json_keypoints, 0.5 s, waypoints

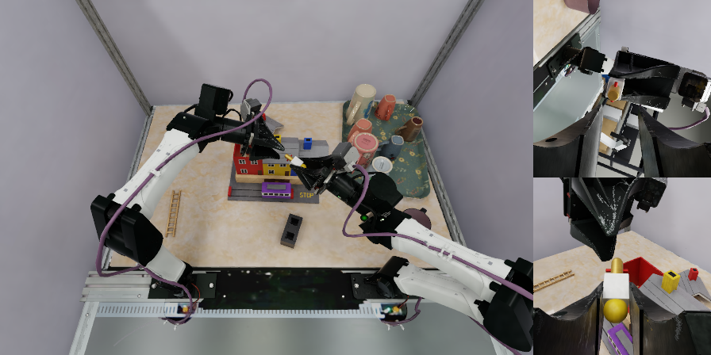R 250 -37 301, 58 79 21, 81 -59 -2, 22. L 276 12 319, -2 -95 -33, 8 -33 94, 32. Camera -110 21 863, 50 3 -87, 0 -100 -3
{"right": {"points": [180.7, -132.0, 275.8, 233.1, -25.1, 301.4, 266.8, -49.6, 300.7]}, "left": {"points": [278.2, 125.6, 358.4, 277.7, 3.8, 343.5, 273.5, 20.6, 295.0]}}

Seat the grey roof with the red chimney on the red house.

{"right": {"points": [180.7, -132.1, 279.1, 241.7, -31.9, 306.0, 257.9, -43.7, 305.8]}, "left": {"points": [383.6, 203.4, 349.7, 404.4, 86.3, 319.1, 422.2, 111.8, 277.6]}}
